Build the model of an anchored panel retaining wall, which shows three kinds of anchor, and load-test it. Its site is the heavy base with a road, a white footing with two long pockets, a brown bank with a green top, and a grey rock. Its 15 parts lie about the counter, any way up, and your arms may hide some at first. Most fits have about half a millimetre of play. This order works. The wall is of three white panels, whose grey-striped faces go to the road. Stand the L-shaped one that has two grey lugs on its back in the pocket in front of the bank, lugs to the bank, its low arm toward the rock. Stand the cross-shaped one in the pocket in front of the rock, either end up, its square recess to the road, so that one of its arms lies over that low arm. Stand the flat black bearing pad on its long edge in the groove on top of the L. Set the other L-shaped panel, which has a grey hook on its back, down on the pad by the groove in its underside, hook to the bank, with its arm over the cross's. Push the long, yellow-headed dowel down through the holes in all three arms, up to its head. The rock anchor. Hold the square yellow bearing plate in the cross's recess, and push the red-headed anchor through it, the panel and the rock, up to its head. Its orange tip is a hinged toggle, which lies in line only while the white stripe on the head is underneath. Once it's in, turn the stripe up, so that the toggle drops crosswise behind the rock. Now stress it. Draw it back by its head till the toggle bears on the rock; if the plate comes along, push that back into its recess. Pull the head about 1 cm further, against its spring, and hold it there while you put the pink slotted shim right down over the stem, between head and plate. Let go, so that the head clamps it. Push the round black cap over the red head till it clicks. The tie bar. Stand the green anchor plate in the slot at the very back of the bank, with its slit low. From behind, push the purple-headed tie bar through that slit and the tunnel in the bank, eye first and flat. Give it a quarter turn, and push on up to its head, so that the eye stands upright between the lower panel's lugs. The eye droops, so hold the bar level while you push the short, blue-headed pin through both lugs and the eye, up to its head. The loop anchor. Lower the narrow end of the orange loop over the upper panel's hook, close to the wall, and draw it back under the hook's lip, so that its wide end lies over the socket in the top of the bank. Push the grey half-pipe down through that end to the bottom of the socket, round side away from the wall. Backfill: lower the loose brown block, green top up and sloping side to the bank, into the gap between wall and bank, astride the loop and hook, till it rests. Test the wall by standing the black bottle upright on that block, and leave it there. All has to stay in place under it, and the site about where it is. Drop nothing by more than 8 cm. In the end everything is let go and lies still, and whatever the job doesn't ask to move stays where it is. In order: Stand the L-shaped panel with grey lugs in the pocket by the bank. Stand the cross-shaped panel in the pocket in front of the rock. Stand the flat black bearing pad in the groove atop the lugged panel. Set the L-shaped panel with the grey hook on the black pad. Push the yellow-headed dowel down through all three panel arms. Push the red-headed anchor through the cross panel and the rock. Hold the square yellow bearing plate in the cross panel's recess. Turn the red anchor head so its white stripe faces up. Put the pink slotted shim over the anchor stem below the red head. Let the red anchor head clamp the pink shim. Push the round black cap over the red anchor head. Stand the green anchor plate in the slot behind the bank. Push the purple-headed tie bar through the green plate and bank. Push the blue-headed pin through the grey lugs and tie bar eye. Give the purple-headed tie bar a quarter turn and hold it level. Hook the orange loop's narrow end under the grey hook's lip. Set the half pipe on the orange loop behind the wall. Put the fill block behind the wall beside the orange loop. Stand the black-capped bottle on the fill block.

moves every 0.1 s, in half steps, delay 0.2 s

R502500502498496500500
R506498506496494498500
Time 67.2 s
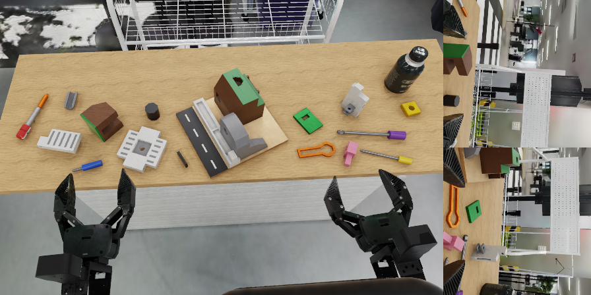C563 R569659323486509599599497514095e587639175 L441646317491496599599493509094e445639167

R528490528488484493481e592496536
R543486545482476493481e624496562
R564474568483470487465
R571478579479468489473
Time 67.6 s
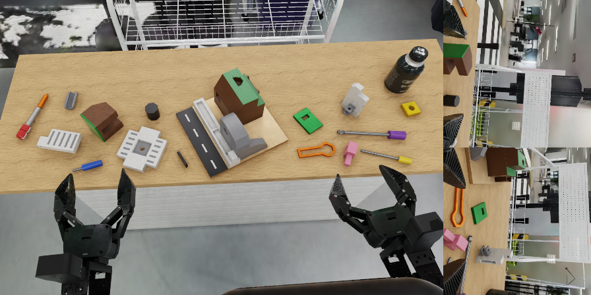C563 R572660327477517596597498523088e598639180 L441646317491496599599493509094e445639167

R582478590479470487465
R578482593479470489476
R566490595479472489480
R556498596479472489489
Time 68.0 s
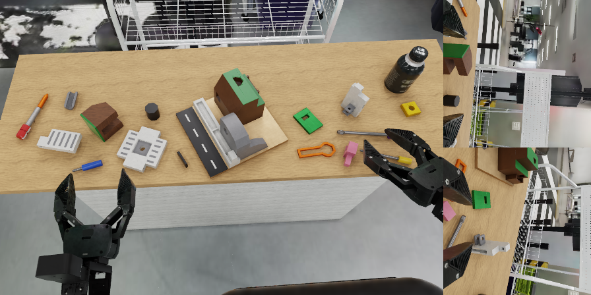C563 R584657342456535583588497547050e620636203 L441646317491496599599493509094e445639167

R523512578482478493495
R506520563488486495500
R492518530492492499500
R499504512
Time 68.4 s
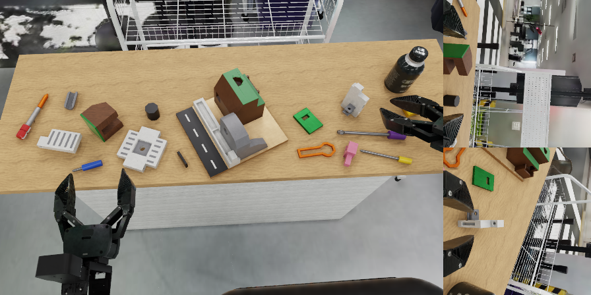C563 R592658359445548568578499563036e632627229 L441646317491496599599493509094e445639167

hold
hold
hold
R489510511
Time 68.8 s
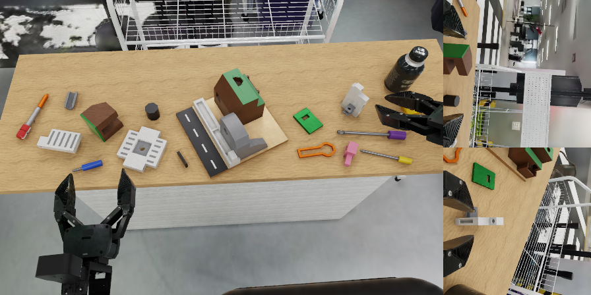C563 R592659361444550566577500564036e632626235 L441646317491496599599493509094e445639167

R479518521
R481514517
R487510513
R489510515
R487512513
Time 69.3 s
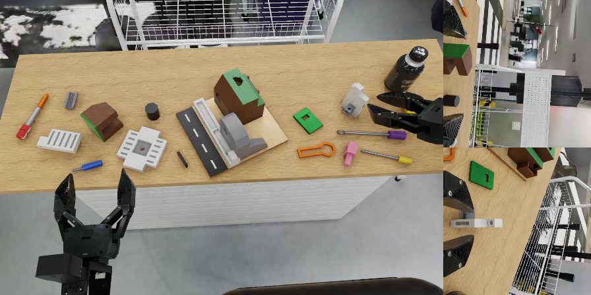C563 R589662364444550566576501565036e630628237 L441646317491496599599493509094e445639167

R489508513
R493504510
R493504508
R493506510
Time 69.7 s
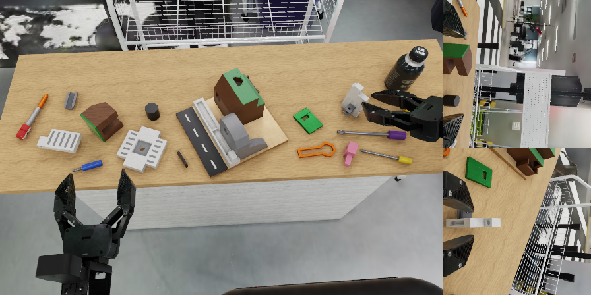C563 R587664366444550566576501565036e629629240 L441646317491496599599493509094e445639167

R491508511
R493506510
R496502506502500500465
R500500502502500500465
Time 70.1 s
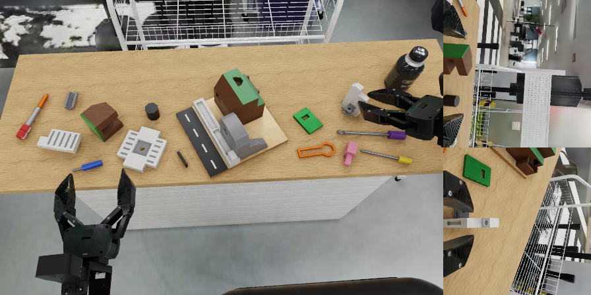C563 R585665368444550566576501565036e628629241 L441646317491496599599493509094e445639167

R500502500500500500475
R500502500500500500488
R500502500500500500488
R500502500500500500488
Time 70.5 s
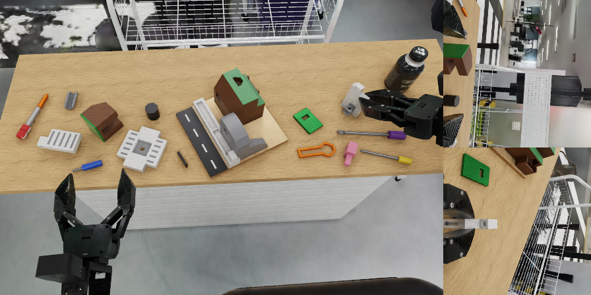C563 R585665368444550566576500565014e627629242 L441646317491496599599493509094e445639167

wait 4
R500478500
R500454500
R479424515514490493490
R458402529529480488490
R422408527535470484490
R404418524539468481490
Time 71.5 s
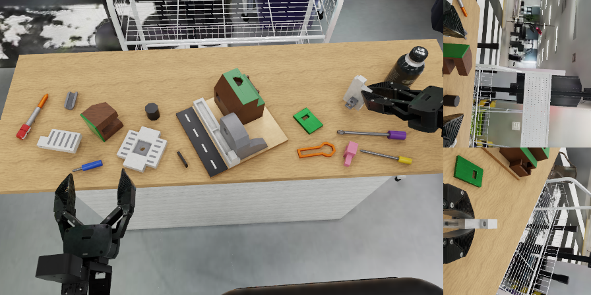C563 R583656370443548566573494568014e628628243 L441646317491496599599493509094e445639167

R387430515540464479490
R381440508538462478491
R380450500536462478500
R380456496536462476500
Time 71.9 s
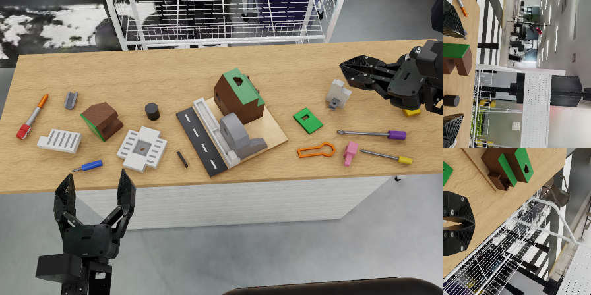C563 R563642374434540563553465577000e626626250 L441646317491496599599493509094e445639167

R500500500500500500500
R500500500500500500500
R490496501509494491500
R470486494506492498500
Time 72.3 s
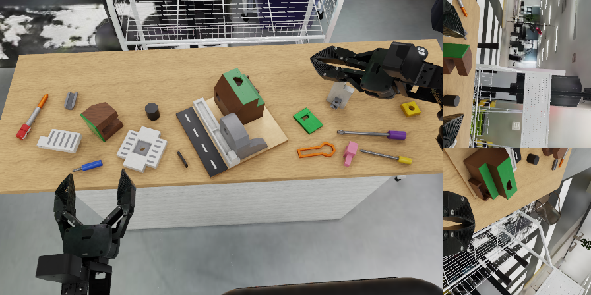C563 R551638374429538559538450578000e623626255 L441646317491496599599493509094e445639167

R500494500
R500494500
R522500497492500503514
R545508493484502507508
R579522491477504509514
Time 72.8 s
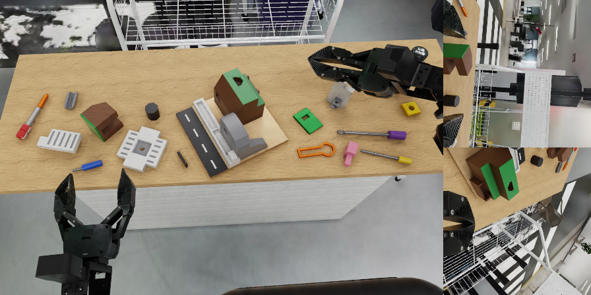C563 R548637374428539557534448578001e623625256 L441646317491496599599493509094e445639167

R593532484473504510510
R611540487469506510518
R615544486467506510514
R615550490467506512517
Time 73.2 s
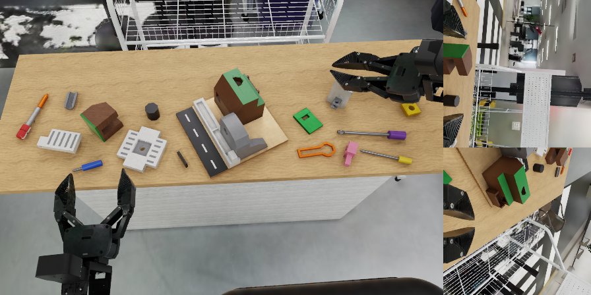C563 R564642371426543551538465586015e627623254 L441646317491496599599493509094e445639167

R609554491465506514511
R568552507469506512507
R525550518475506508500
R499530510488502505500
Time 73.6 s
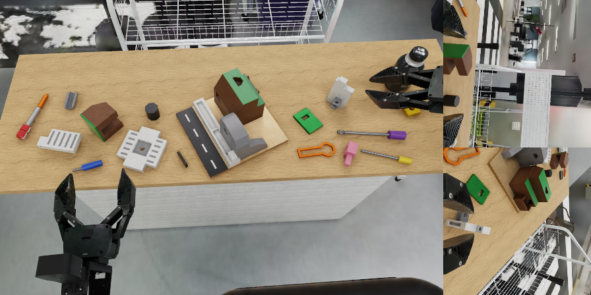C563 R585654368423549542543491590032e628620255 L441646317491496599599493509094e445639167

R502506504
R500494502
R498494502
R498496502
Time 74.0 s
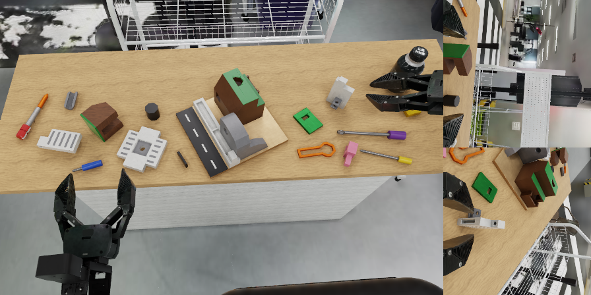C563 R587659369423550539545500589034e625621259 L441646317491496599599493509094e445639167

R498494502
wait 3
R488506503500510500500
R478516507500518500500
R474522504498512500500
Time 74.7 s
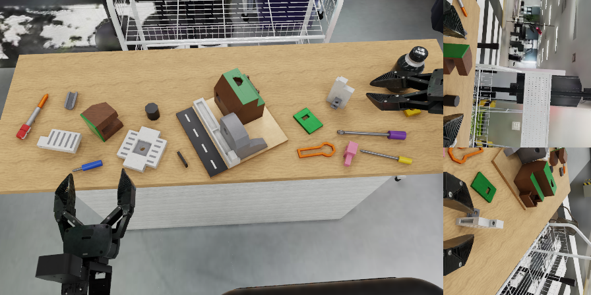C563 R586659370423549540546499589034e625621259 L441646317491496599599493509094e445639167

R476518506
R479512509
R485512509500504500500
R493510508
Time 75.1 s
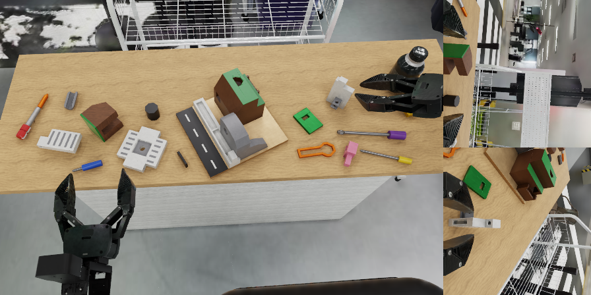C563 R581662372426549545552500585034e624624257 L441646317491496599599493509094e445639167

R492508503
R494510506
R491512507
R491510509
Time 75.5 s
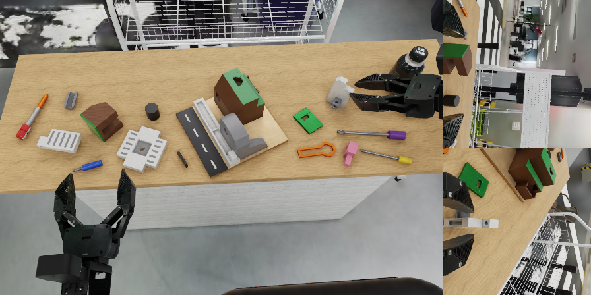C563 R579663373426549546553500585034e623625257 L441646317491496599599493509094e445639167

R493506508
R498504504500500498467
R502502502500500498467
R502502502500500500476
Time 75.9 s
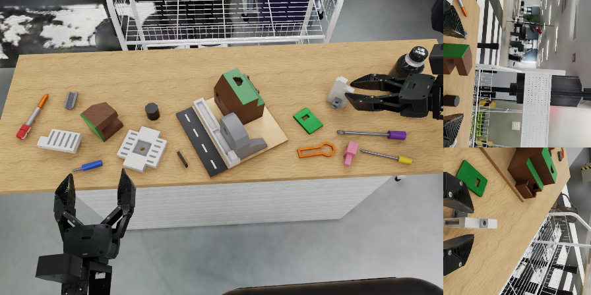C563 R577665374426549546553500585029e622625259 L441646317491496599599493509094e445639167

R502502500500500500488
R502502500500500500487
R502502500500500500487
hold
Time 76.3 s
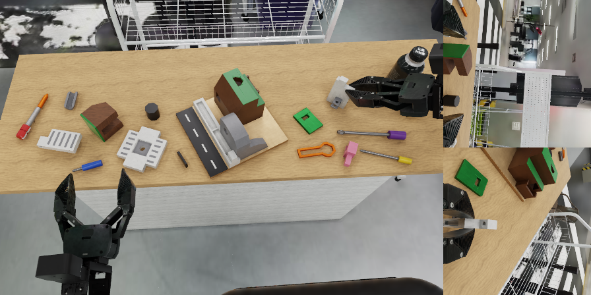C563 R577665374426549546553500585014e622625259 L441646317491496599599493509094e445639167

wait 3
R500478500
R498452502502500498490
R469424510517486487490
R441410516530472476490
